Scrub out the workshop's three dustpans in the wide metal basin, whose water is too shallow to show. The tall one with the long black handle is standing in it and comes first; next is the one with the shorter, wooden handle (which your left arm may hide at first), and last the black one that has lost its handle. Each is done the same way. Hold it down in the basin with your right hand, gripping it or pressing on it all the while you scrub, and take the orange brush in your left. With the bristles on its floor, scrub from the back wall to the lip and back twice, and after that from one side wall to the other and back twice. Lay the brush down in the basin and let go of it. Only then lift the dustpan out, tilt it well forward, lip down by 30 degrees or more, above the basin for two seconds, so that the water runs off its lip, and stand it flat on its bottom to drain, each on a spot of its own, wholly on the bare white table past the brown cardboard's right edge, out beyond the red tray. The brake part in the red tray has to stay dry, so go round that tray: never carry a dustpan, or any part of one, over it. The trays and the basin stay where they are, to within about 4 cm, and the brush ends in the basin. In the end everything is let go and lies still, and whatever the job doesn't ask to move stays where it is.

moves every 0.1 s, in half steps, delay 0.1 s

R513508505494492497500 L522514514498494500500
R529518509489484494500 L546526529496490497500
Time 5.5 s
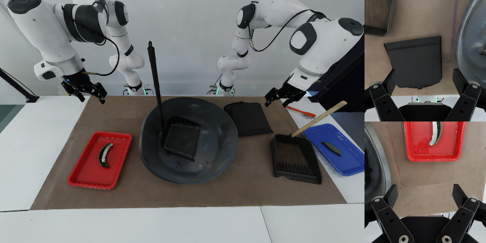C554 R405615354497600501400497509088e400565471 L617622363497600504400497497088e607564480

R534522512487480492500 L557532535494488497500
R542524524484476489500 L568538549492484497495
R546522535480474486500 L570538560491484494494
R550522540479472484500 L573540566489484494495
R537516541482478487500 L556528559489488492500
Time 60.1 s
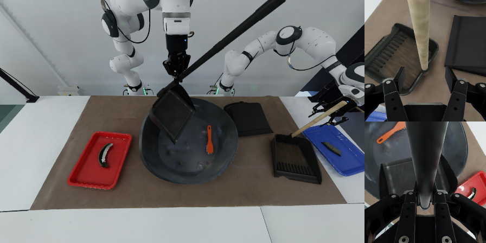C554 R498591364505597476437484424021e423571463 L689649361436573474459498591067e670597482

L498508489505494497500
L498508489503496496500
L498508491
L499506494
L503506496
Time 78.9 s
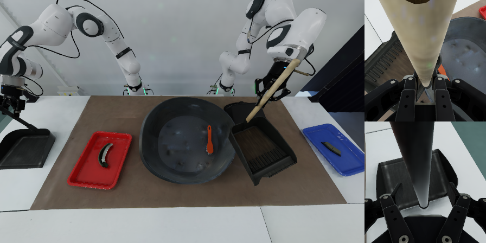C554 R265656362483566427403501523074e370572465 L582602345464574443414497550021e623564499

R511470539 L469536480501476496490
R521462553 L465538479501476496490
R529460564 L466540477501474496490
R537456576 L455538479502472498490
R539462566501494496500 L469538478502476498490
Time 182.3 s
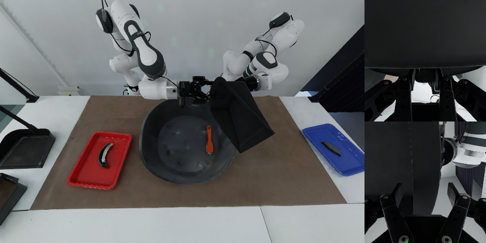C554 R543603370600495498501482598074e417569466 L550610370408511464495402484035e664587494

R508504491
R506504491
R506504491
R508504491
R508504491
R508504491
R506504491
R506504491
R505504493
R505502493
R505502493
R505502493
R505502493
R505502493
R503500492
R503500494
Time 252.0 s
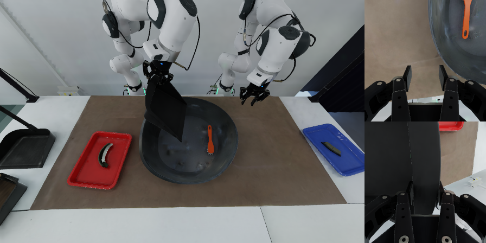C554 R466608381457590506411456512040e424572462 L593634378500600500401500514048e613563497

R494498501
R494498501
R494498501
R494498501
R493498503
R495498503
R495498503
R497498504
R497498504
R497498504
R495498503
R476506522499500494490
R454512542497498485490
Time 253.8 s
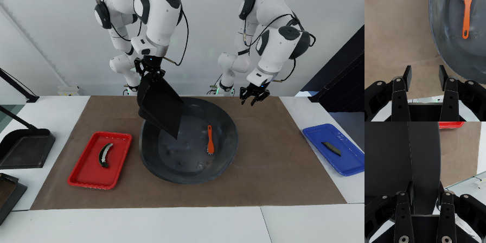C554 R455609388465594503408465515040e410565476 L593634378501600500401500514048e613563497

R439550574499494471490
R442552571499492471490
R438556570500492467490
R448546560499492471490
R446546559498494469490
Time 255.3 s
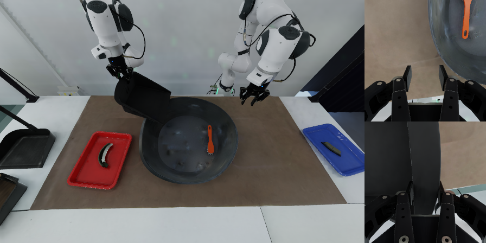C554 R416631410501600502401500512040e374572520 L593634378500600500401500514048e613563497

R454540526491496470490
R451536523491496472490
R447530523491494474490
R435530521490494476490
R446524516490496480490
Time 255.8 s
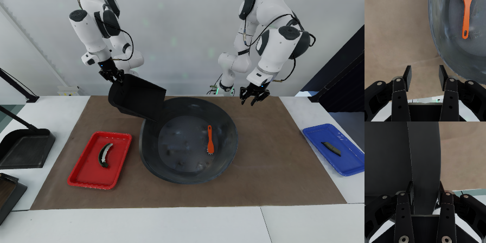C554 R404638414513599503401513511040e370577527 L593634378500600500401500514048e613563497

R439514513488496486490
R431506512487496492490
R417502511487496494490
R431500512489496494490
R428498515491496494490
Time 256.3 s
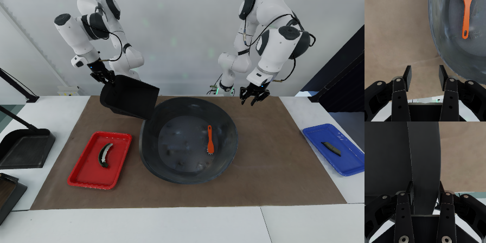C554 R391640414517599501402517511040e369580532 L593634378500600500401500514048e613563497

R423494518492496497490
R413492520492496497490
R428488517492496497490
R424486516492496497490
R420488516492496497490
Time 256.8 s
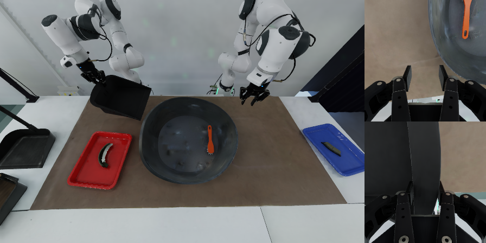C554 R377642416518598501402517510040e369582535 L593634378500600500401500514048e613563497

R410488516492496497490
R426488515494496497490
R424494514494496497490
R422498514494496499490
R412504514494496499490
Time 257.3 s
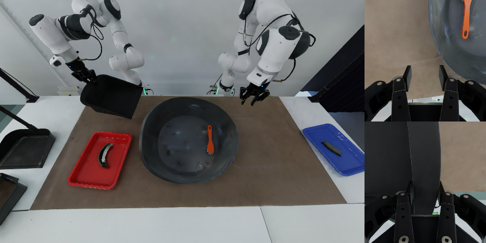C554 R361643418518598500402518510040e368583536 L593634378500600500401500514048e613563497

R425502510
R421504510
R417506507
R407508505
R420506502
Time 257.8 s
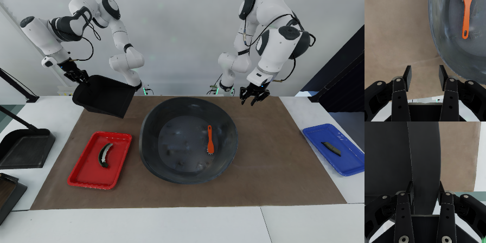C554 R348646421519598499402519509040e367584536 L593634378500600500401500514048e613563497

R417506499
R411506496
R401510496
R416506495
R414506494
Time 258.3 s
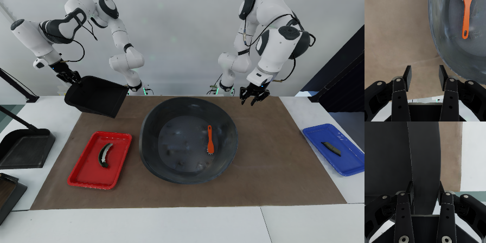C554 R332650423520598499403520510040e366582533 L593634378500600500401500514048e613563497

R410506491
R402508490
R416504491
R414504490
R408502489
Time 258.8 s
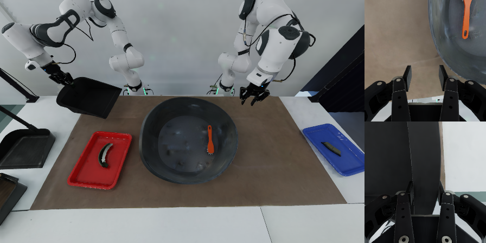C554 R318654424521598499403521510040e363580527 L593634378500600500401500514048e613563497

R398504489
R413502488
R411500486499496504490
R408500483499494504490
R398500481497494506490
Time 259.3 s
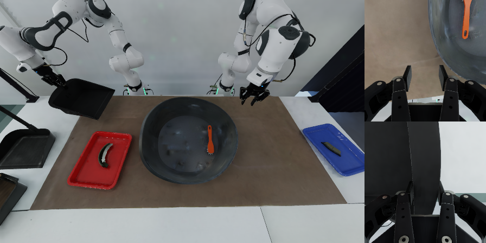C554 R303658424521598499403521509040e359579520 L593634378500600500401500514048e613563497

R413496484497494506490
R412494484497494506490
R408494483497492506490
R397496483495490503490
R413494484495492503490
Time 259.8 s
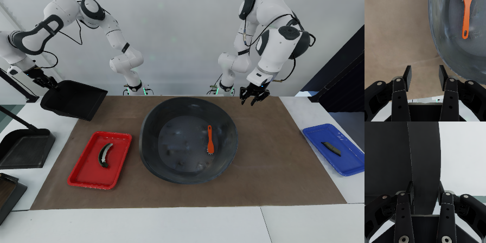C554 R287662422520598500402520507040e353580511 L593634378500600500401500514048e613563497

R412492484495492503490
R411492486495492503490
R403494486496492501490
R421492485494492499490
R418496481492492497490
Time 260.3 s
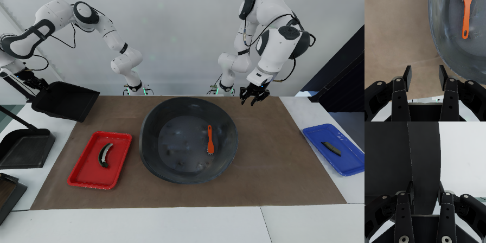C554 R273663422517599503402517506040e346583504 L593634378500600500401500514048e613563497

R415500478491492494490
R402504478491492494490
R417504476489492494490
R415506476487494492490
R411506477487494494490
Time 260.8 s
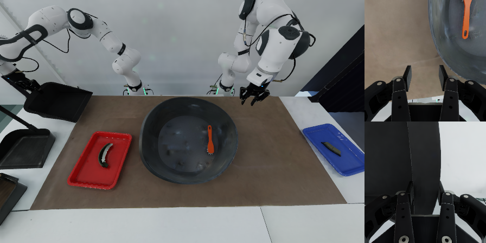C554 R259666421517599504401516503040e337591496 L593634378500600500401500514048e613563497

R398504479489494494490
R412500480489494494490
R415506478489494494490
R418508479489494496490
R420508483489496496490
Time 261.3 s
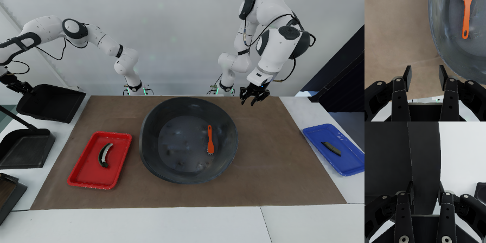C554 R245670419518598505402518500040e329602487 L593634378500600500401500514048e613563497

R426504484489496496490
R445498488489496496490
R461502489488498498490
R473506493490498498490
R478506498490498498490
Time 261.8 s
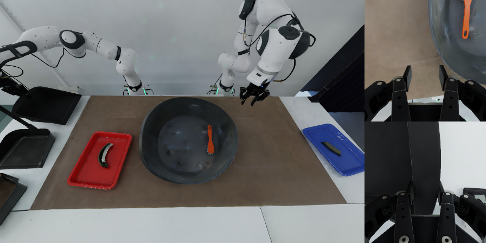C554 R237674417519598504402519500040e325612478 L593634378500600500401500514048e613563497

R482504501490496498490
R482502499490496500490
R482502497492496501490
R480502496491498502490
R481502494491498502490
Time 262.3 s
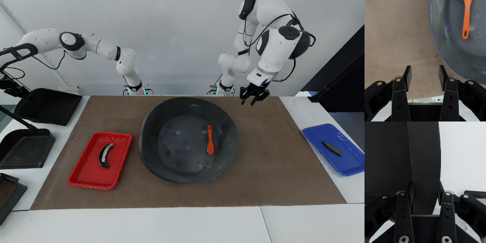C554 R237678418520598505402520500040e324614478 L593634378500600500401500514048e613563497

R481496494489498502490
R481492492489498502490
R481488492489498504490
R479486492489498504490
R481486492489498504490
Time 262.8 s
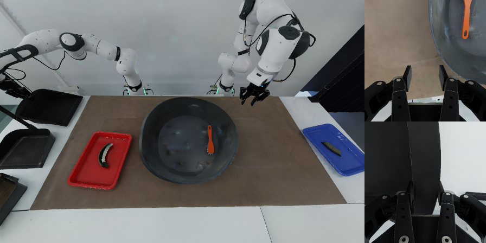C554 R237679418520598504402521500040e324615477 L593634378500600500401500514048e613563497

R481486494489496502490
R481486494489496502490
R481486494489498502490
R481486494489498502490
R481484494489498502490
R483484493489498502490
R483484493489498502490
R483486493491498502490
R483496493491498502490
R483506493489498502490
R483516495489498502490
R481524494489498504490
R483516495491498504490
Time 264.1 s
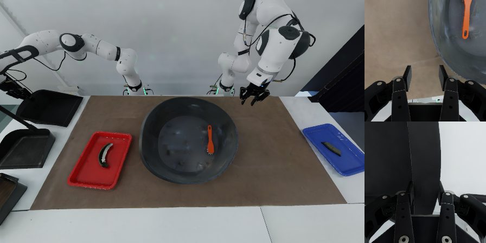C554 R236682418521598504402521500040e324615477 L593634378500600500401500514048e613563497

R485508495491498504490
R487506495491496504490
R487506495491496504490
R487506495491496504534
R487506495491496504534
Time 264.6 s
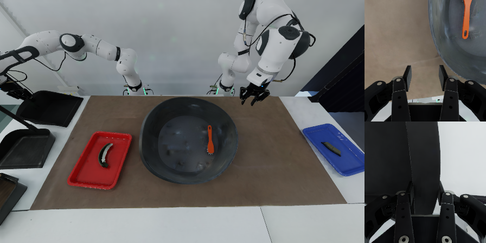C554 R236682418520598504402520500044e323616478 L593634378500600500401500514048e613563497

R487506495491496504534
R490504498491498502525
R494496501494498501512
R498490500
R499488496
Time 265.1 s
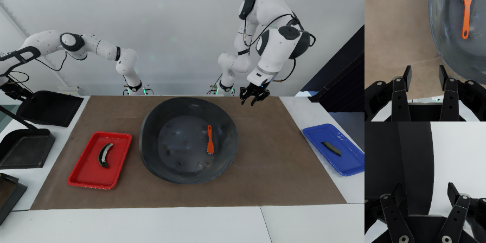C554 R235684418519598501402519498074e323616480 L593634378500600500401500514048e613563497

R501488494
R501488496
R498490498
R498490498
R498490498
R498490498
R498490498
R498490498
R498490500
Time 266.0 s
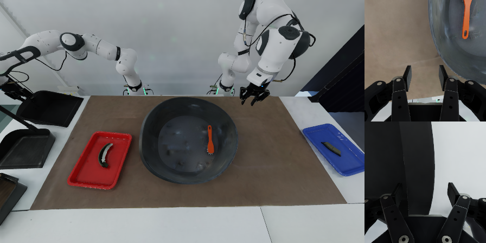C554 R235684417519598501402519497074e323615480 L593634378500600500401500514048e613563497

R498462502
R500432502
R508394503
R517368505
R542356502
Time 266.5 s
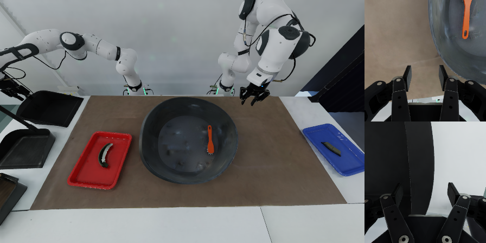C554 R235671417518598499402518497074e325612479 L593634378500600500401500514048e613563497

R563356499
R577372500
R587390504503502494500
R572430509505504495500
R553466512505506493500
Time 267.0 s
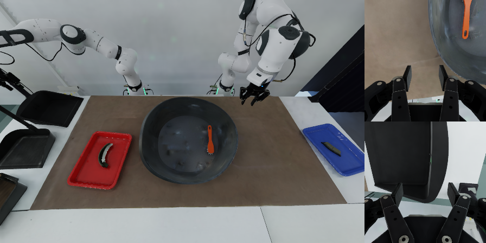C554 R243650416516599499401516494074e329604480 L593634378500600500401500514048e613563497

R539492509505506493500
R531504506503508492500
R528504501503508492500
R526498501501508492500
R525496498501508494500
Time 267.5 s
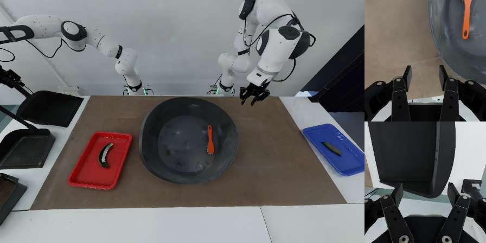C554 R244650418517599500402517494074e330601482 L593634378500600500401500514048e613563497

R523494498501508494500
R523494498501508494500
R523494498501508494500
R523494498501508494500
R523494498501508494500
R520494502503506494500
R515496505
R509496506
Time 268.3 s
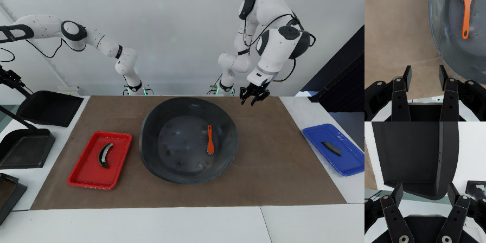C554 R246650417519598499402519497074e330601482 L593634378500600500401500514048e613563497

R505498505
R503498505
R503498505
R504498503
R504498503
R504498503
R504498503
R504498503
R504498503
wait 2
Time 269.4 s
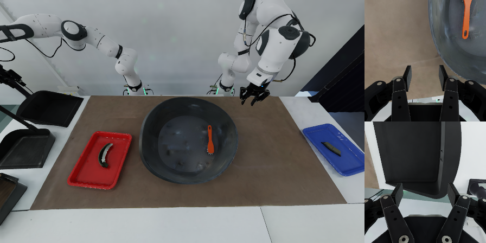C554 R247650417520598500402520498074e331600482 L593634378500600500401500514048e613563497

hold
hold
hold
hold
hold
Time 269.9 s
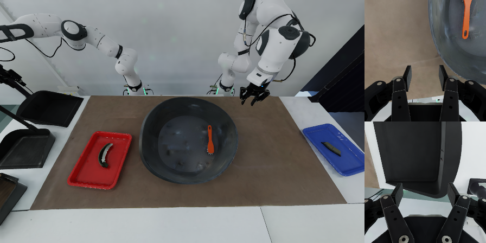C554 R247650418520598501402520498074e331600482 L593634378500600500401500514048e613563497

hold
hold
hold
hold
hold
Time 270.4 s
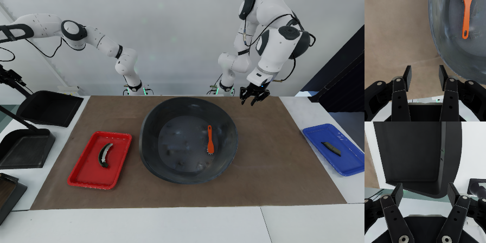C554 R247650417520598501402520498074e331600482 L593634378500600500401500514048e613563497

hold
hold
hold
hold
hold
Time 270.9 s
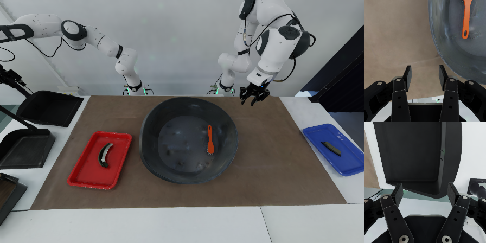C554 R247650417520598501402520498074e331600482 L593634378500600500401500514048e613563497

done
